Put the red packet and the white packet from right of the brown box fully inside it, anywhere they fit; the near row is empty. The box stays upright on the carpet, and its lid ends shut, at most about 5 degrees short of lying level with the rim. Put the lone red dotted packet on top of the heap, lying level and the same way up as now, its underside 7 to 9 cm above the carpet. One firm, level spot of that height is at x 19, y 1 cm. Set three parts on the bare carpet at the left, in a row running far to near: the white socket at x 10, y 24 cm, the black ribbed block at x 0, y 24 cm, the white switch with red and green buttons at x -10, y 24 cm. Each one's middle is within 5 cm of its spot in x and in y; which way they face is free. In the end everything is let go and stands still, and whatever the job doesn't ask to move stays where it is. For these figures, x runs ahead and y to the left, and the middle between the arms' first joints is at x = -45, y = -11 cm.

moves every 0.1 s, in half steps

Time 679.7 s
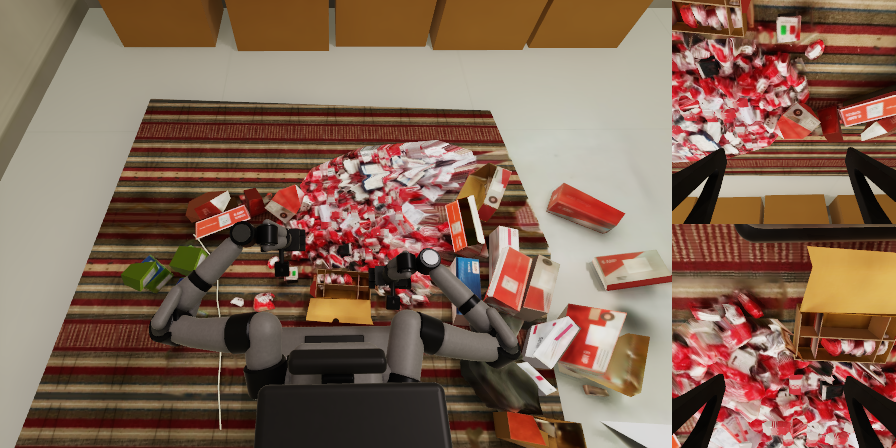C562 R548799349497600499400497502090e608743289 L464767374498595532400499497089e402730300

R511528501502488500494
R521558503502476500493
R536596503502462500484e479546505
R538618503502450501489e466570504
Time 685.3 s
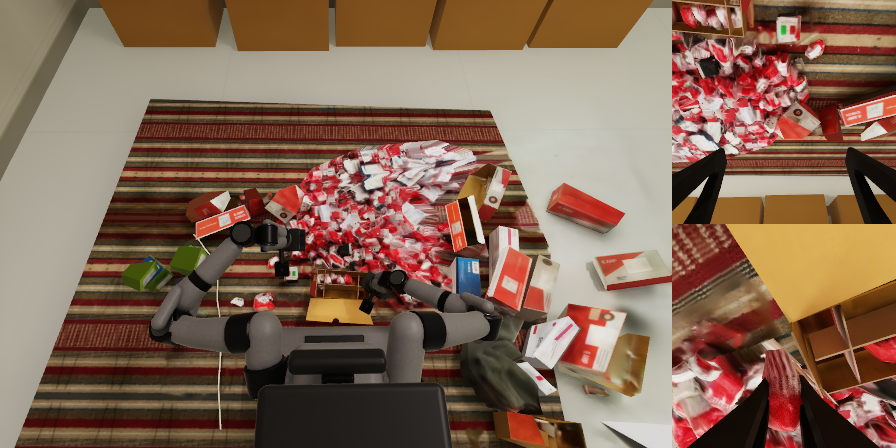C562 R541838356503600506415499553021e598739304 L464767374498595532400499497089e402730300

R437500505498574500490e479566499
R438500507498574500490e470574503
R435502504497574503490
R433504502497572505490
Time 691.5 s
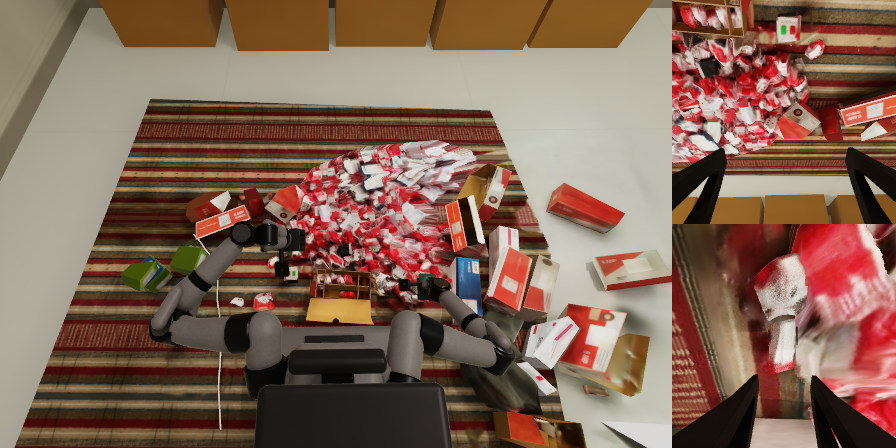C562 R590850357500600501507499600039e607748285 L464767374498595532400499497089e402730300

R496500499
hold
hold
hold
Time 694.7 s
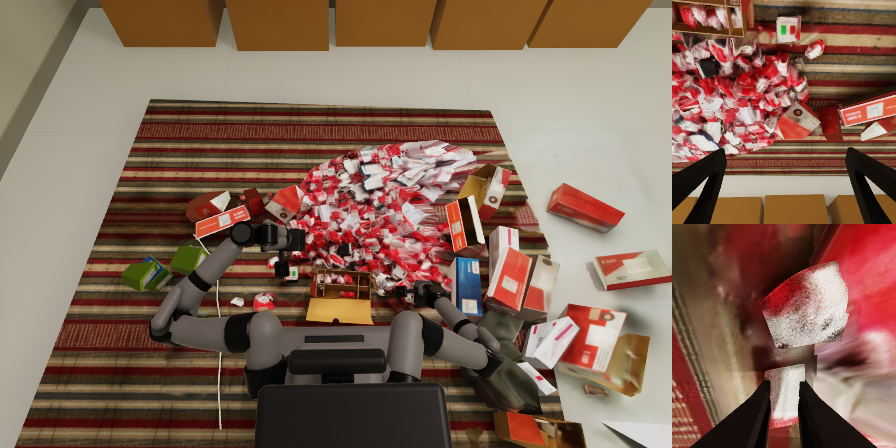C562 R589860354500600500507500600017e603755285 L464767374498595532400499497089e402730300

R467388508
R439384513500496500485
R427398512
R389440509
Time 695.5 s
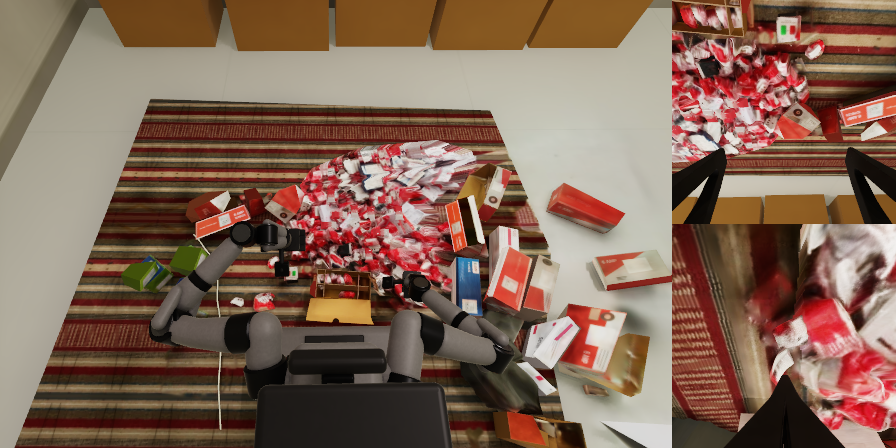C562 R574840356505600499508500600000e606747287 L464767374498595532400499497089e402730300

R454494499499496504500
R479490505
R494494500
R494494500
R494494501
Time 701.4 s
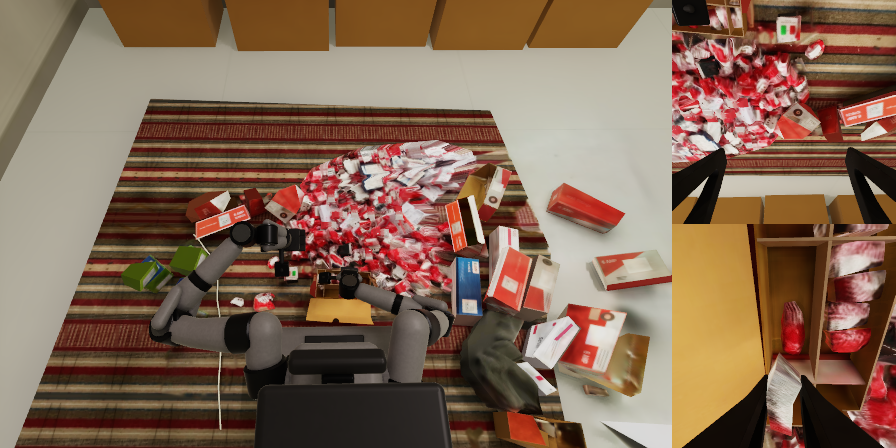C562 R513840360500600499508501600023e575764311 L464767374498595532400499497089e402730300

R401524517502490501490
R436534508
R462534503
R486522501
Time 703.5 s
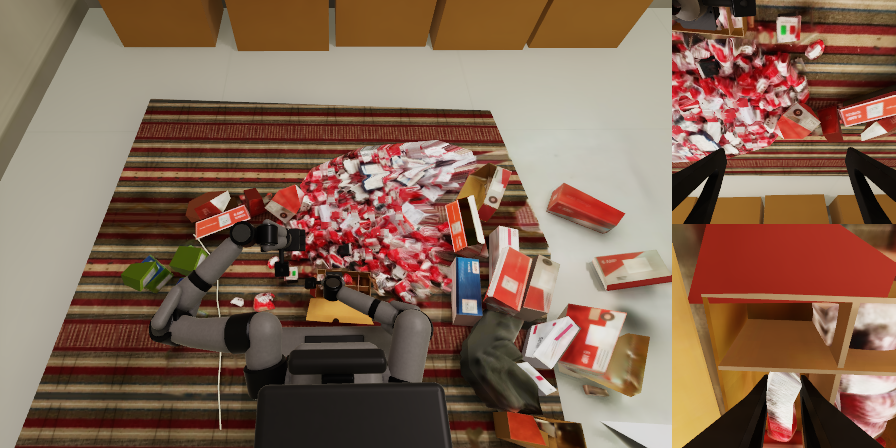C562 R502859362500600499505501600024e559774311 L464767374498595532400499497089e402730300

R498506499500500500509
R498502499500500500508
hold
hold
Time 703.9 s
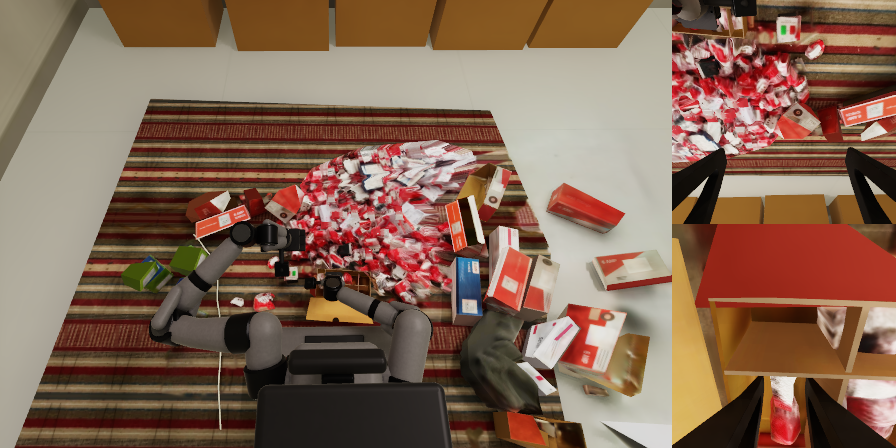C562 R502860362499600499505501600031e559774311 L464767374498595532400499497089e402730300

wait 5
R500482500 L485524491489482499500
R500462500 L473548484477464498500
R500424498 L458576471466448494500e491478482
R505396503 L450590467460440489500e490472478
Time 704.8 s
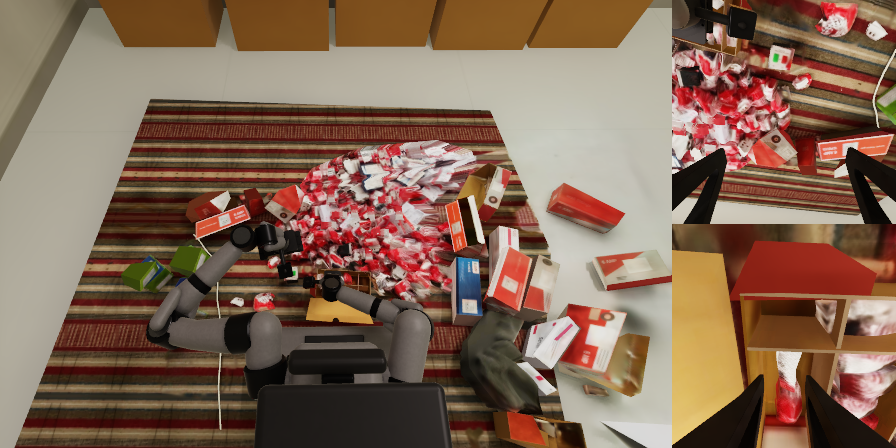C562 R501850361499600500505500600031e564772310 L459778370495599514405499470089e401729298

R544404495501494518494 L441586471461436485500
R584424481499488537494 L446580474465436482500
R643476462497488544487 L449590468465436476500
R655514443491486548491 L450594465466436471500e492490475
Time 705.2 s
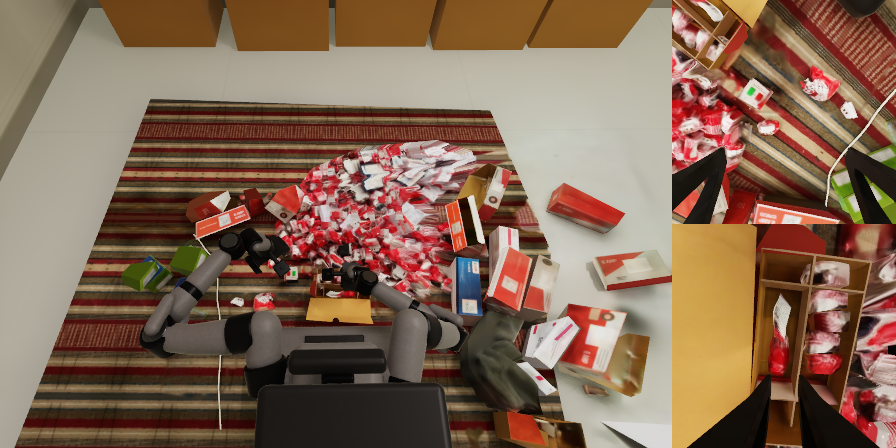C562 R516834361469595502496497600018e588764300 L449794365510599490427500431089e399727293

R648524432488482552489 L449594468469436468500e492490475
R639520430487480555494 L447588470476436469500
R617530423487478555494 L448584474481434466500
R598544414485476555500 L447590468481434464500
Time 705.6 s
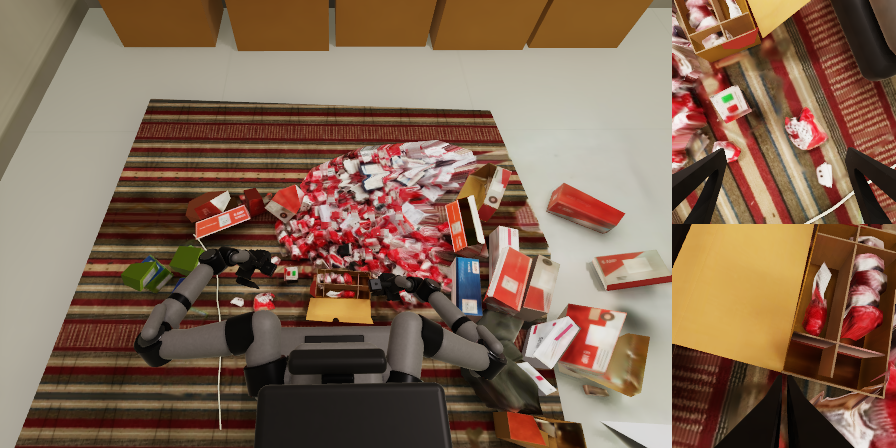C562 R542838350435575490481497598002e603757283 L440811360541590486466501406089e398727288

R546558398480472552496 L445592469486436462500
R513564402483474546500 L449592469492438461500
R483548426489478538500 L454598466496440460500
R482538447491484529500 L456604466499442461500
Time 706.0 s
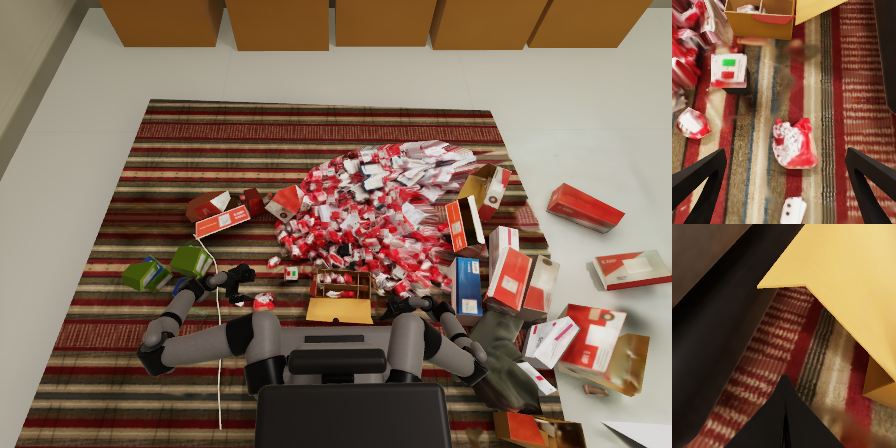C562 R546851330420552469464501593000e596769281 L428829355566575507509501400089e398735284

R490514478496492516500 L480590476498464476500
R493498504 L499572488498488490500
R499488513 L511526510
R502492508e505490511 L505502511
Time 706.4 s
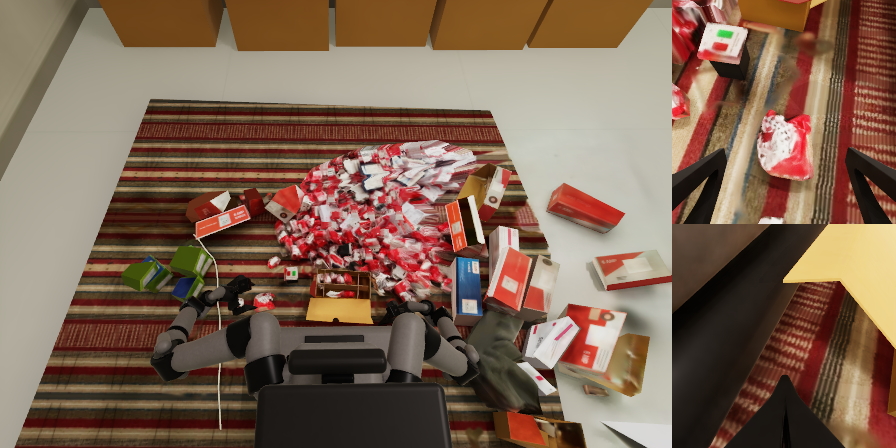C562 R545853328419548466462501593000e592772282 L428841353571569514521499402089e400746283

R501494504e505492511
R503494505
R505496503
hold
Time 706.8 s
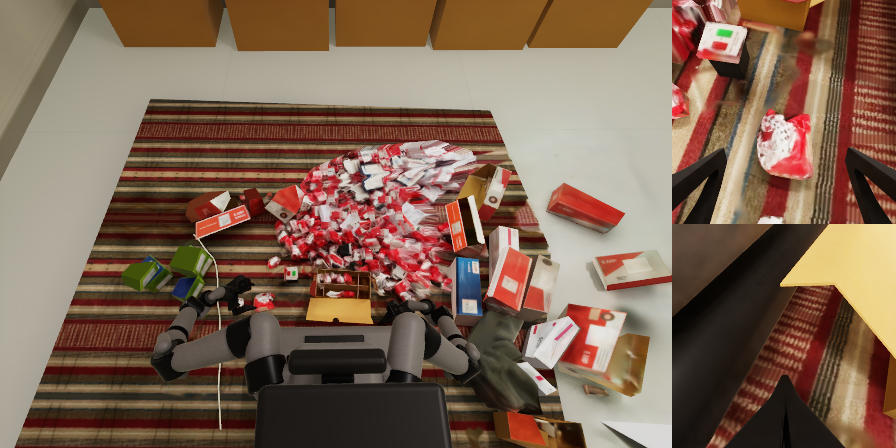C562 R545852329419548466462501593000e593771283 L428841353571569514520498402089e400746283

hold
hold
hold
hold
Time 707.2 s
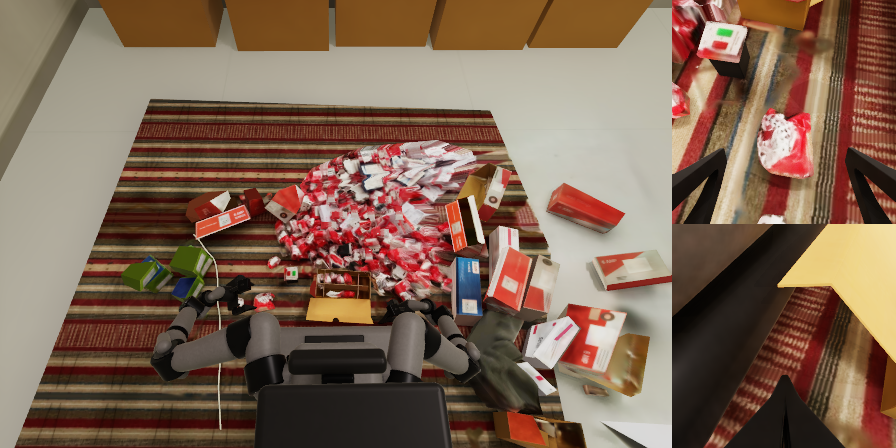C562 R545852329419548466462501593000e593771283 L428841353571569514520499402089e400747283

hold
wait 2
L506516500
L513532503500502500500
L526554506500506500500
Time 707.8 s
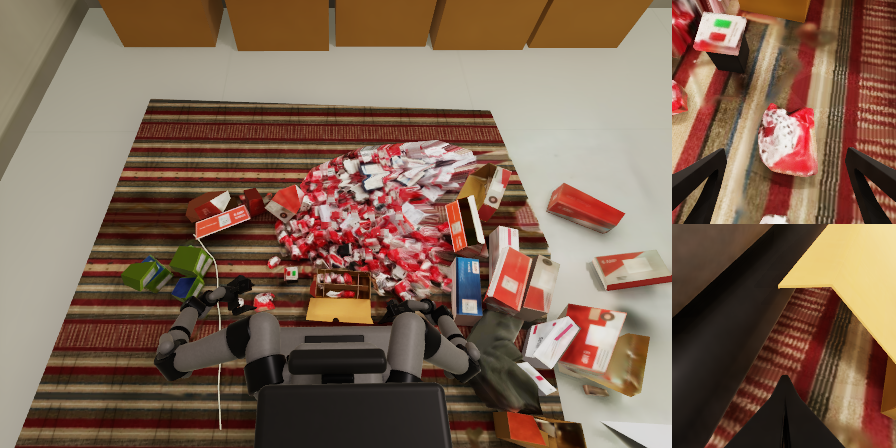C562 R545852329419548466462501593000e593771283 L428845353570570513519499402089e402750283

L535566508501508498500
L535564508
L533554506
L522542505
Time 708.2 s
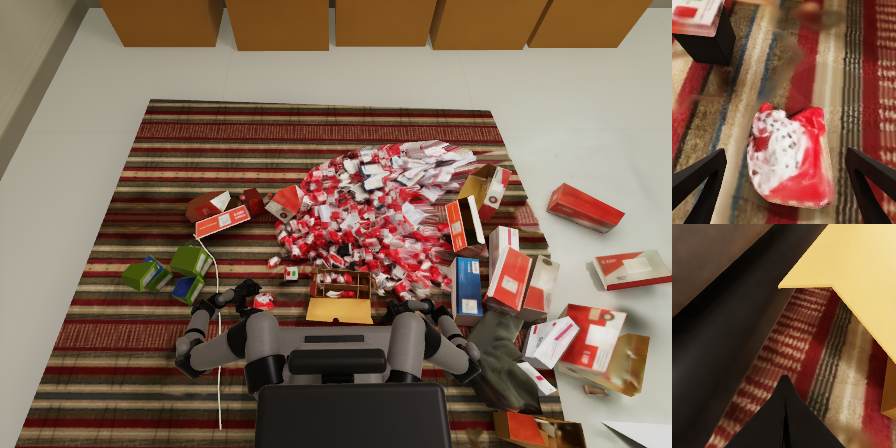C562 R545852329419548466462501593000e593771283 L432858354571570511516499401089e409762286

L517534504
L514524505
L512516505
L508508506502502500460
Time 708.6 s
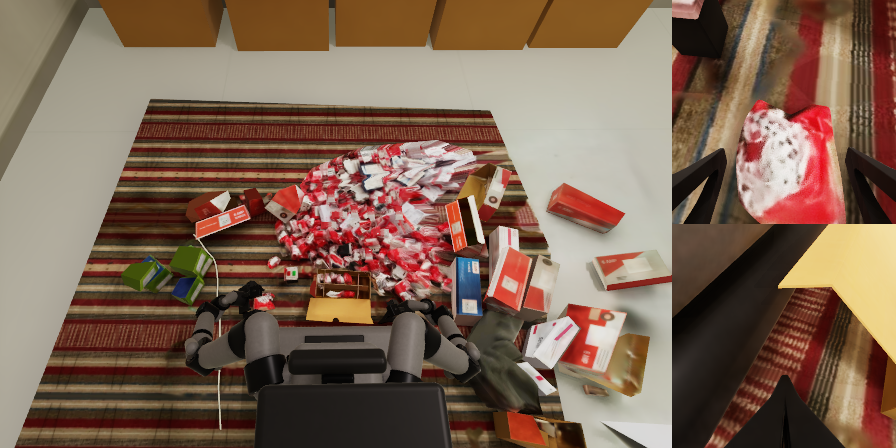C562 R545852329419548466462501593000e593771283 L434863354571570511516499401082e413767288

L505502505500502500460
L503498505500500500460
L501498504500500500460
L502498501500500498460
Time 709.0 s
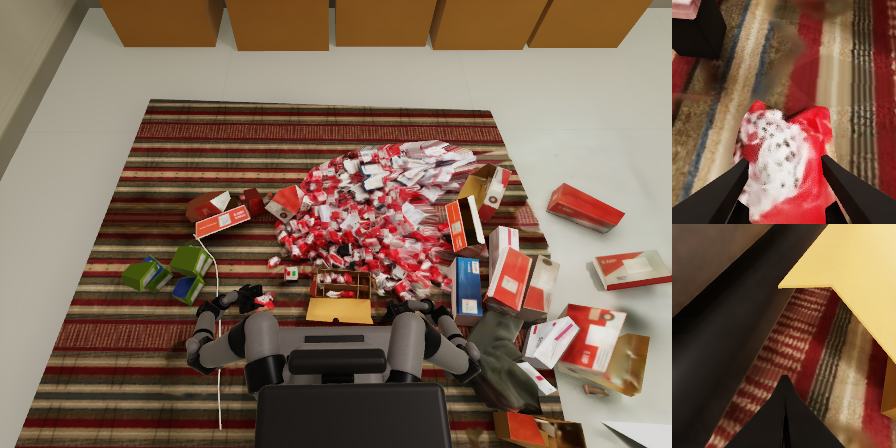C562 R545852329419548466462501593000e593771283 L434863354571570510515499401041e414767288

L503498503500500498460
L501498504502498500460
L497478503
L493460498
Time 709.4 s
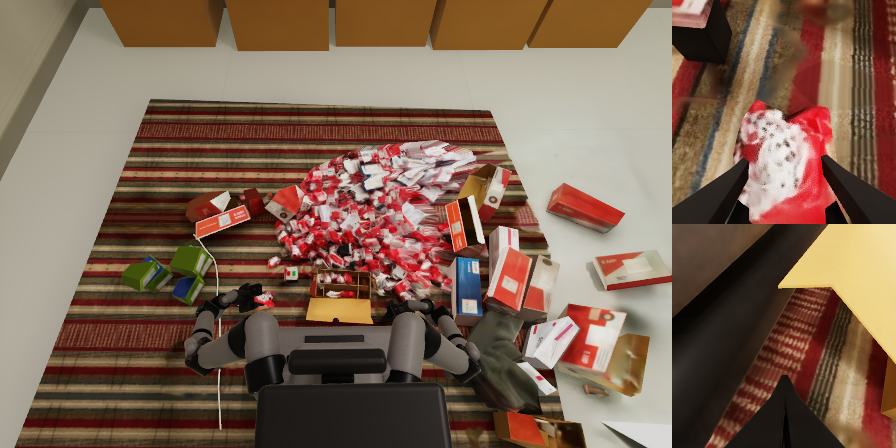C562 R545852329419548466462501593000e593771283 L434860355571569511515500401041e412765287

L484432496
L477416491
L477426489
L479446489
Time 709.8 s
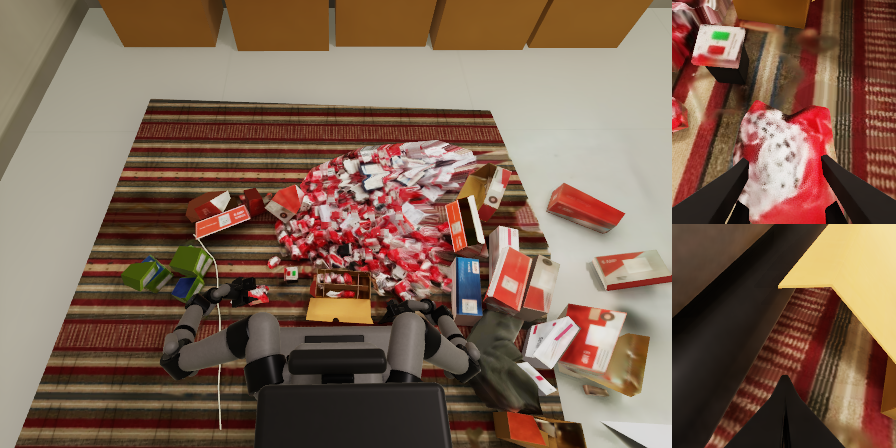C562 R545852329419548466462501593000e593771283 L430844355571570512515501401041e403752284

L492474492
L501492496
L503504495
L505504497
L503502497
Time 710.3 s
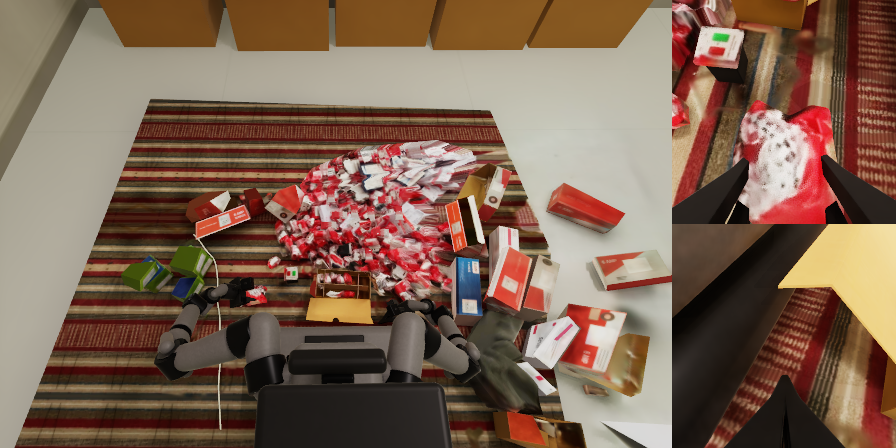C562 R545852329419548466462501593000e593771283 L430842355571570511515500401041e401749283

hold
hold
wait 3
L514488521500492500490
L526476545500482500490
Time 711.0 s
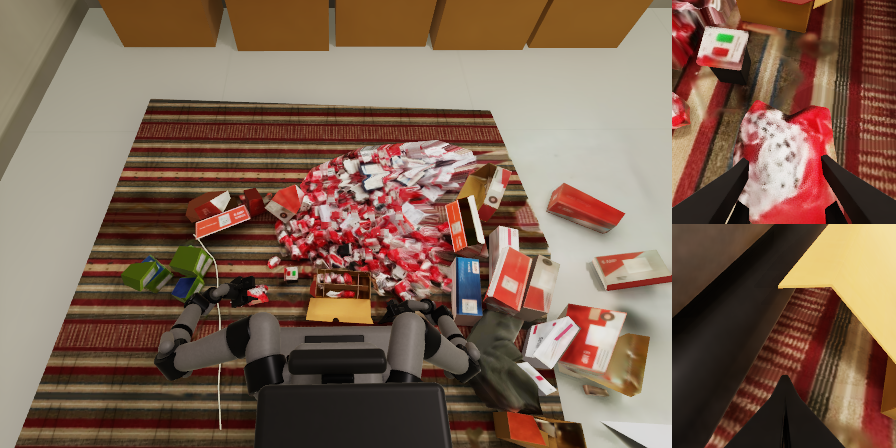C562 R545852329419548466462501593000e593771283 L432842356571570513520499402041e401748284

L544456578502472500490
L546444600502464501490
L556448608502462501490
L556460610502460500490
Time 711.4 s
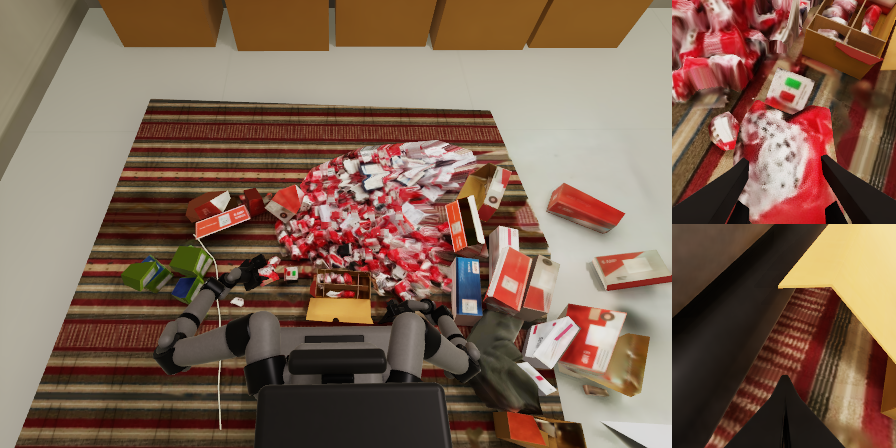C562 R545852329419548466462501593000e593771283 L441834375563571532545499411041e402747288

L569474611501458498490
L571480612501456498490
L576482613503456497490
L574484615503456497490
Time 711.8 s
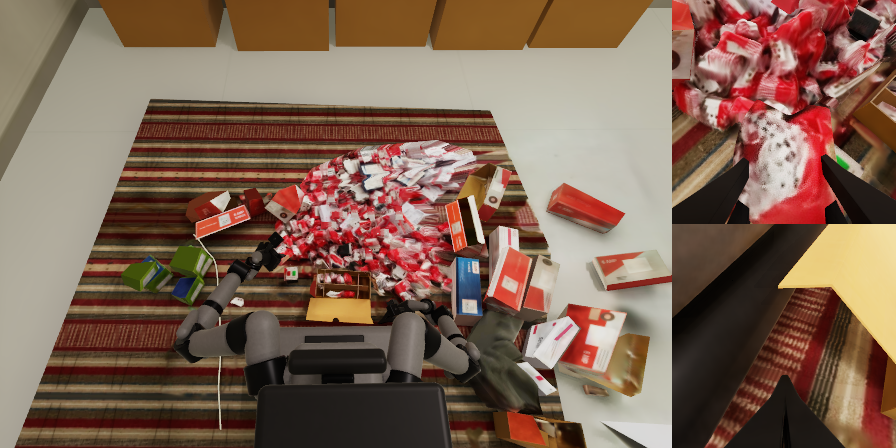C562 R545852329419548466462501593000e593771283 L454831397550571550571499430041e411757296

L570490616503456497490
L569492617501454498490
L569490617503456497490
L568490615506458499490
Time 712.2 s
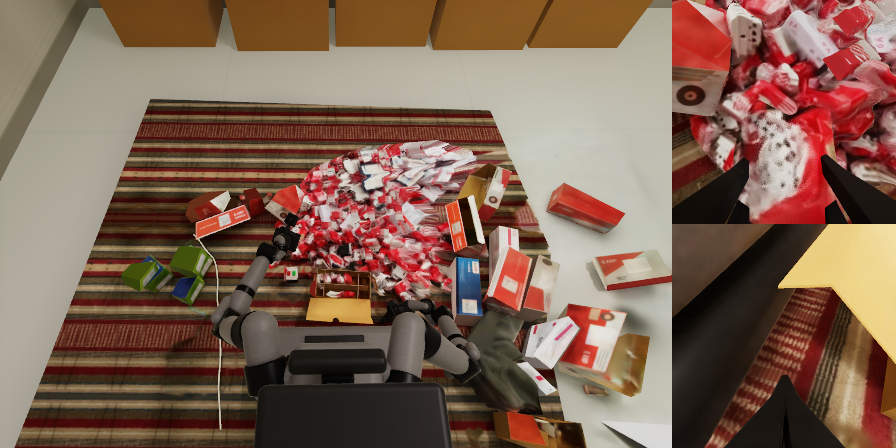C562 R545852329419548466462501593000e593771283 L466832418532571563590499456041e430766310

L555516589504470499490
L544538567501484498490
L522544540500494498490
L513538519
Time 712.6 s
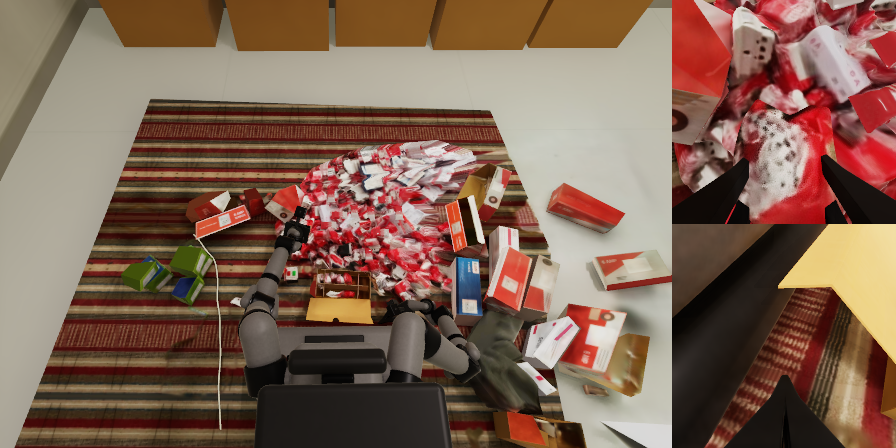C562 R545852329419548466462501593000e593771283 L472841429523571566594500467041e448766321

L509520512
L508508508
L503504503501500498540
L499502502502500500540
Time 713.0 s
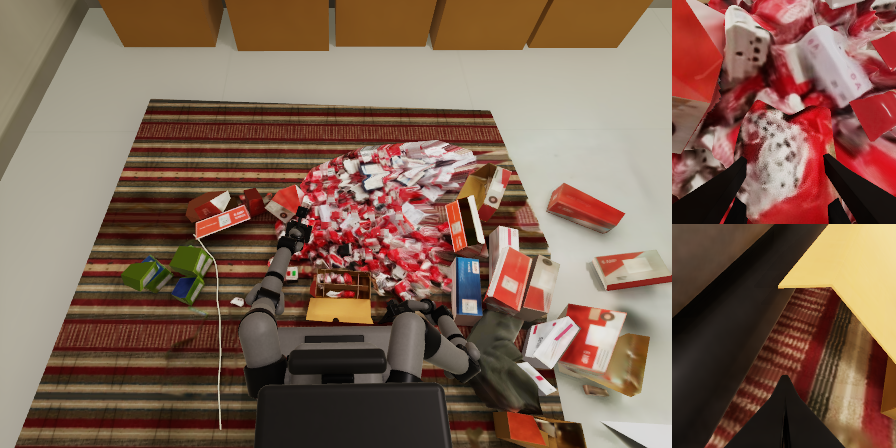C562 R545852329419548466462501593000e593771283 L473843430524570567594499467055e452765324

L499502502500500500540
L498502500500500500522
L498500500500500500507
hold
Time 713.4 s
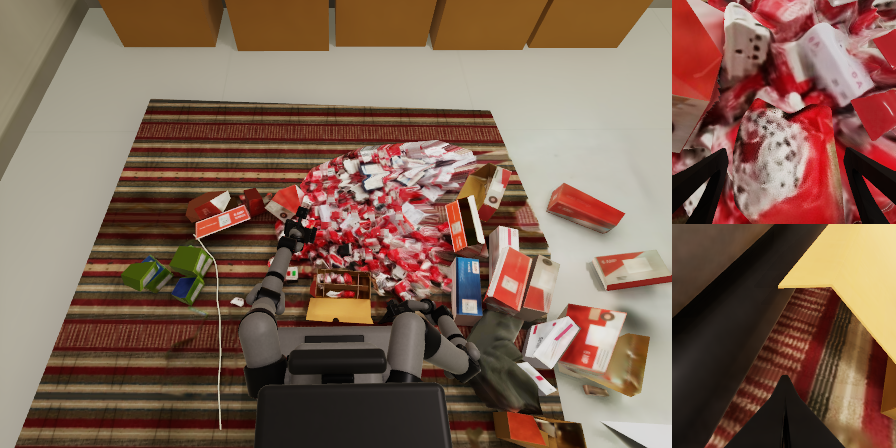C562 R545852329419548466462501593000e593771283 L473843430524570567594499467087e452765323

hold
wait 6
L497480497
L496462493
L489428480
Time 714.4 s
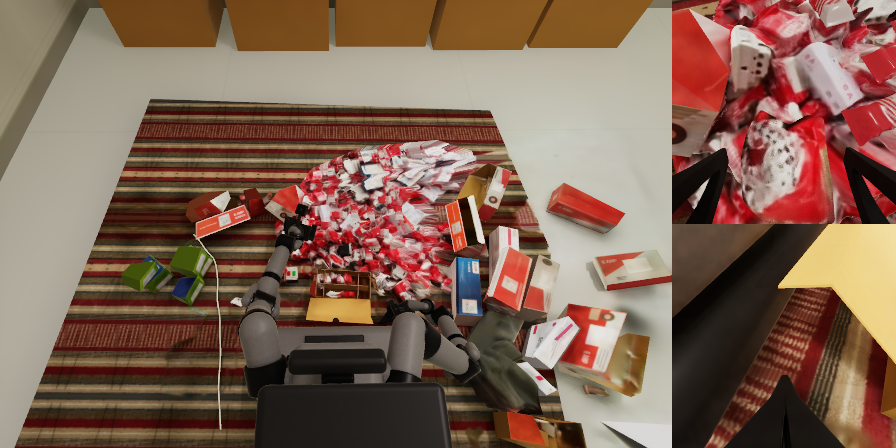C562 R545852329419548466462501593000e593771283 L473836430525569568594499467087e446766320

L481408466
L450436432
L418474405
L400522381491500504500
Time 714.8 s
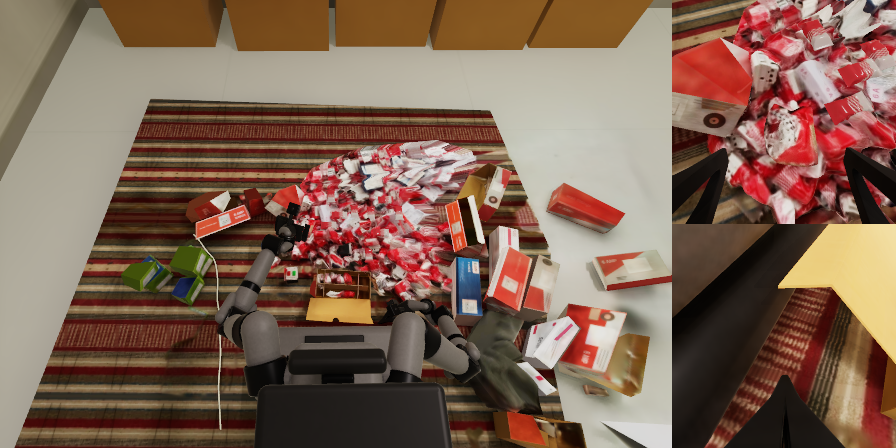C562 R545852329419548466462501593000e593771283 L466820418527567569594499465087e428768307

L393542376489498505500
L395534384491498504495e421500392
L403524386495500503495e430490392
L411528382492502502494
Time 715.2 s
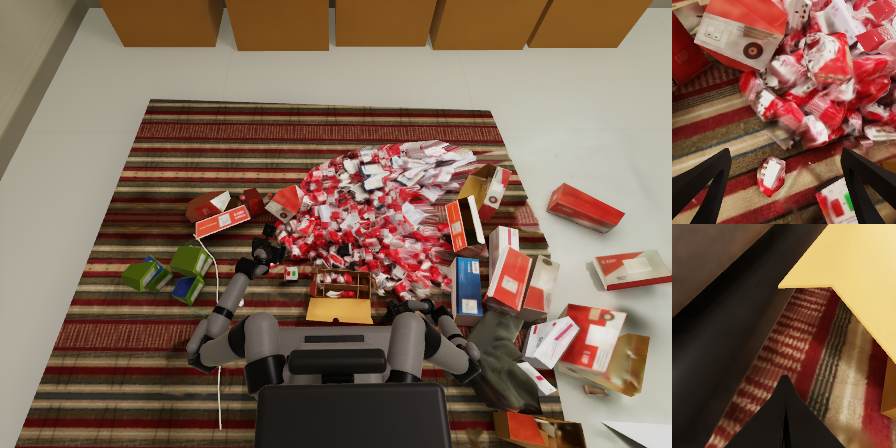C562 R545852329419548466462501593000e593771283 L444824397524570567594500467082e412766287

L414536377490502502500
L410532380492502502500
L413530382492502502500
L418544380490502502500
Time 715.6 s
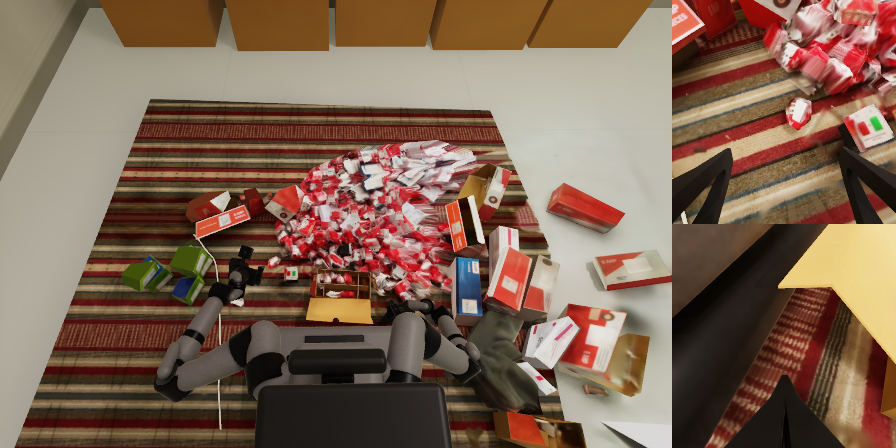C562 R545852329419548466462501593000e593771283 L424825378522570567595501467080e401755269

L429554382488504503500e489474414
L444574384487504499500e517524405
L451590387487500497500
L449592404489498497500
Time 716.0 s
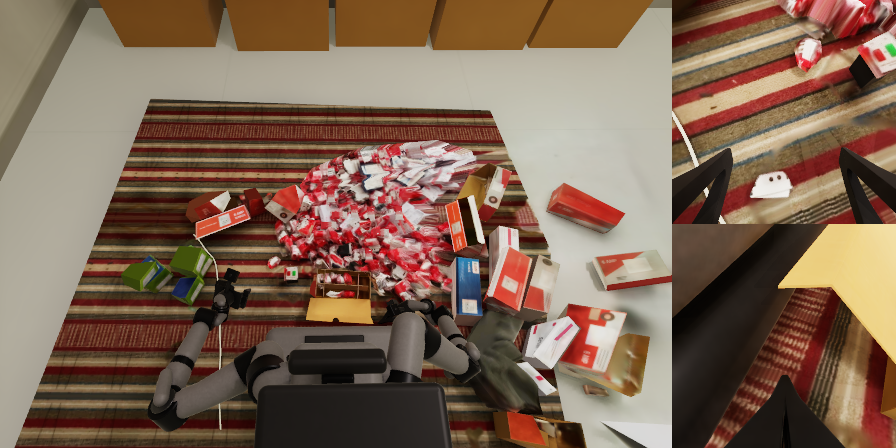C562 R545852329419548466462501593000e593771283 L413837358524574563593500465080e402755255

L445574429e531536449
L459554453e530538462
L471546458
L484524477
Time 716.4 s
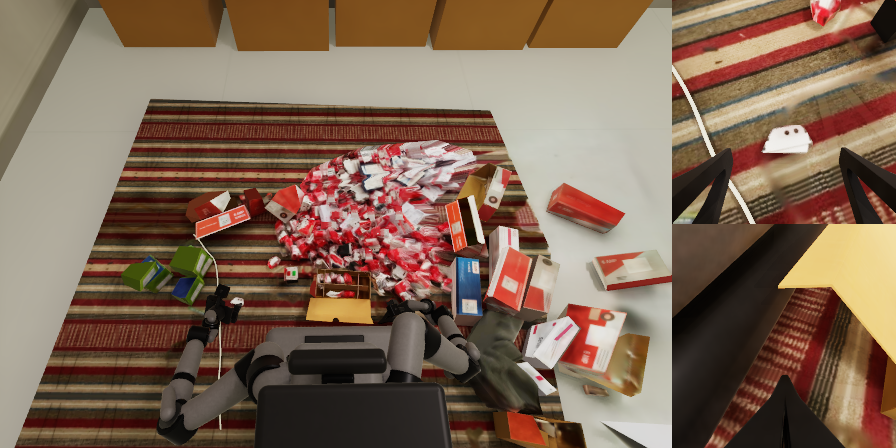C562 R545852329419548466462501593000e593771283 L404846350523574563594500465080e406760248

L495512489
L503506495
L505506495
L505506495
L505506495
L501504498
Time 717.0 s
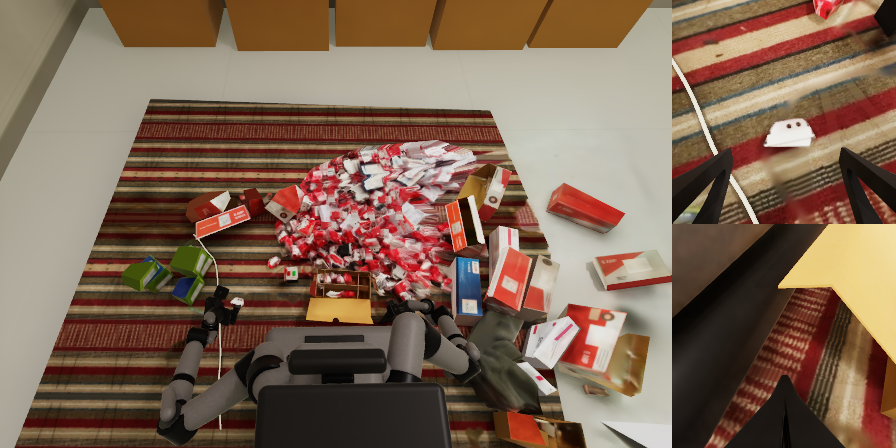C562 R545852329419548466462501593000e593771283 L404847349523574563594500465080e406760248

hold
hold
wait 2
L504510507
L507524513
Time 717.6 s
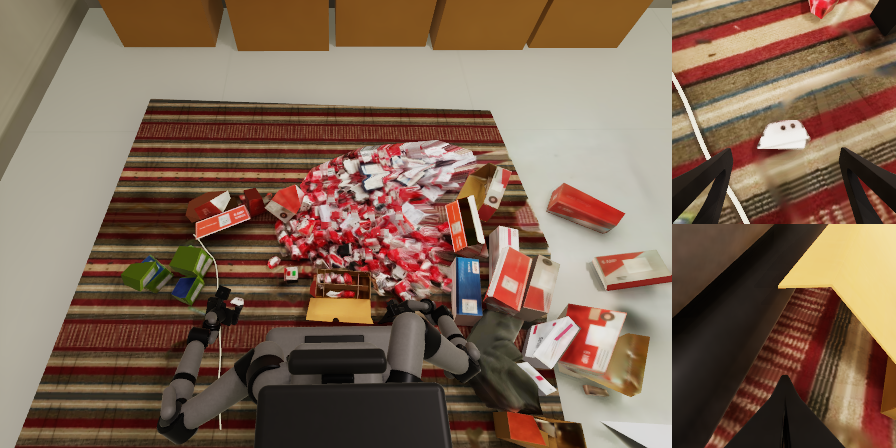C562 R545852329419548466462501593000e593771283 L406850349525574562593498464080e406761249

L506538523
L503542536
L499532537e513530536
L494520533
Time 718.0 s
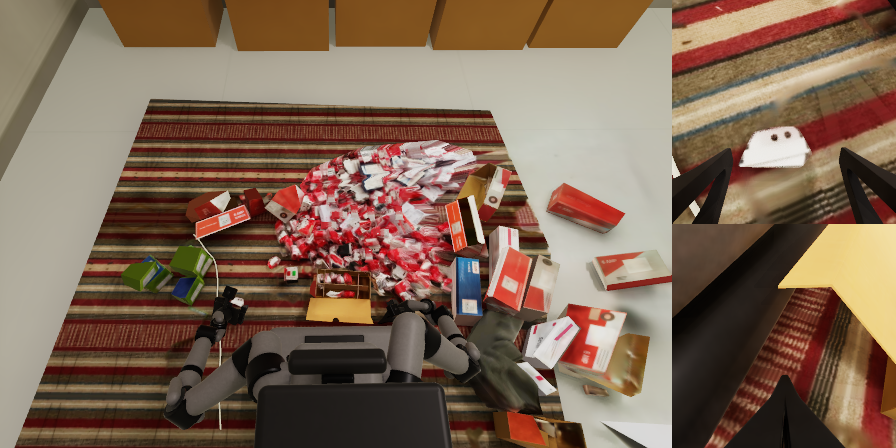C562 R545852329419548466462501593000e593771283 L408859353524575562593499464080e407765256

L492520518
L500524510
L500520506
L499516504
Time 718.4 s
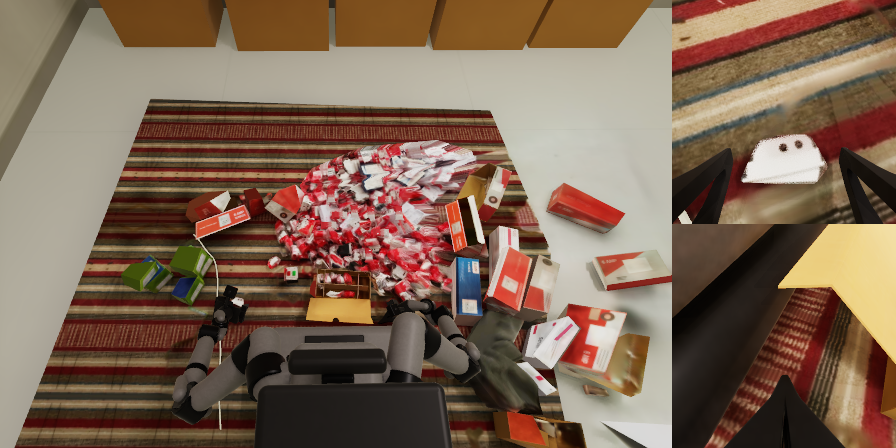C562 R545852329419548466462501593000e593771283 L407863354524575562594499465080e410768259

L497504505500498500460
L496502501500498500460
L498500500500500500460
L498500500500500500460
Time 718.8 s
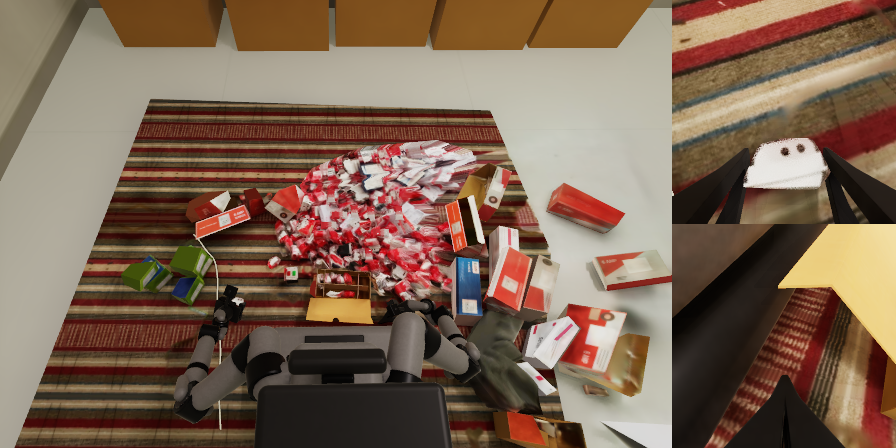C562 R545852329419548466462501593000e593771283 L407863355524574563594499465054e410769259

L496500499498500500460
L496500499498498500460
L494478493
L495456487
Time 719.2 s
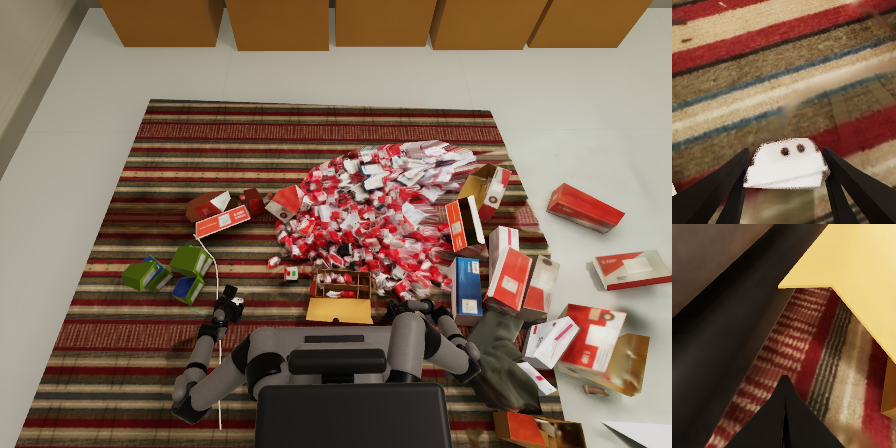C562 R545852329419548466462501593000e593771283 L407861355524574563594498466054e409767258

L494446483
L494452477
L499478478
L502500483
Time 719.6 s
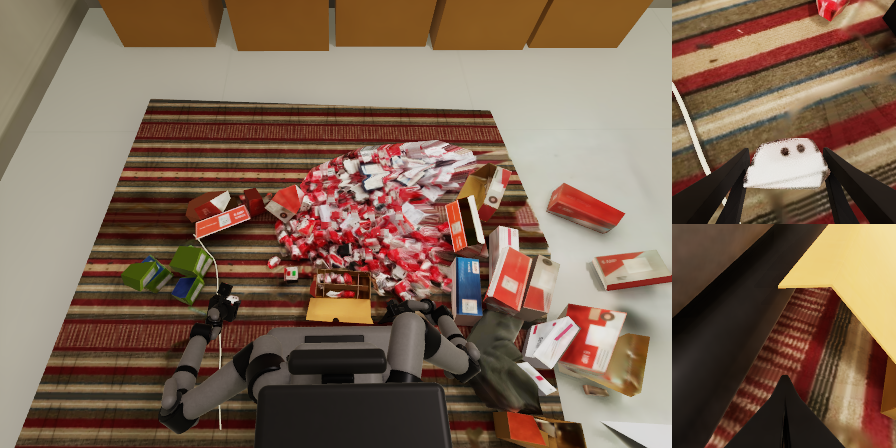C562 R545852329419548466462501593000e593771283 L405852353523574563594500465054e405761254

L503508489
L503504495
hold
hold
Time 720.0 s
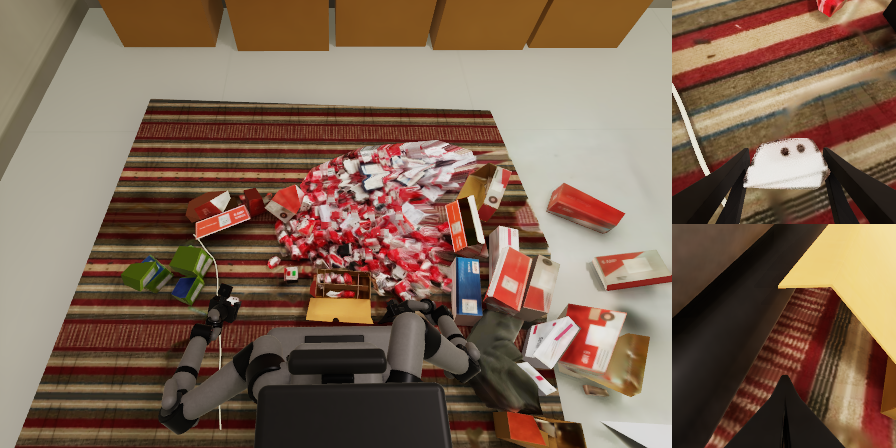C562 R545852329419548466462501593000e593771283 L405852352523574563594500466054e405761254

hold
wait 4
L505500528500494500490
L508498556500488500490
L508486605504482501490
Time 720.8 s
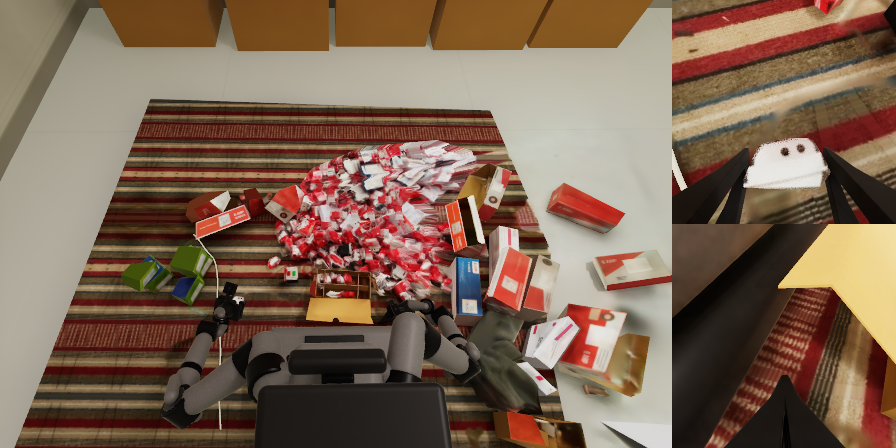C562 R545852329419548466462501593000e593771283 L409855356521576561596497471054e407764259

L500476640507476504490
L508470657509474504490
L516472655508472500490
L516480646506472499490
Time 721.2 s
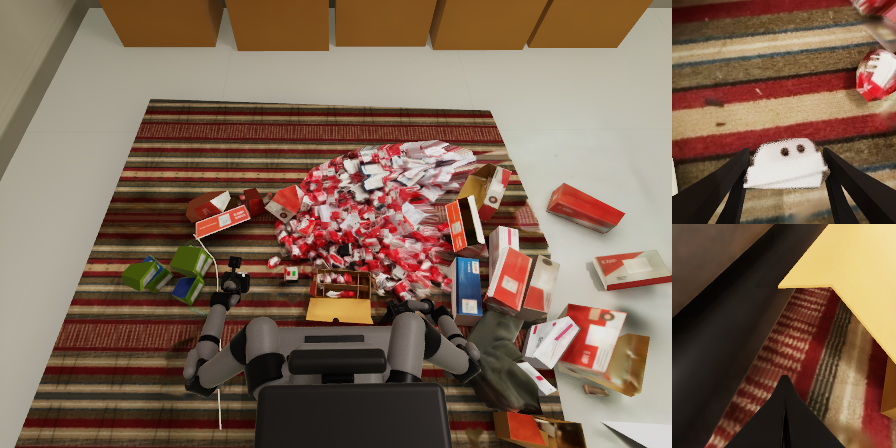C562 R545852329419548466462501593000e593771283 L411853382508576565599499489054e415772277

L517486642504474499490
L517508615504482501490
L515528593504488499490
L514540554
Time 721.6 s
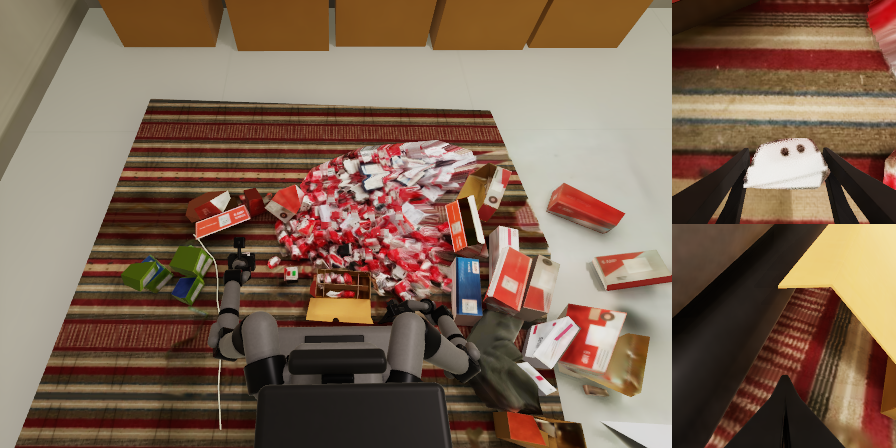C562 R545852329419548466462501593000e593771283 L411857402498575566600500502054e427775298

L515544527
L511526518
L505514513
L500504508502502500530
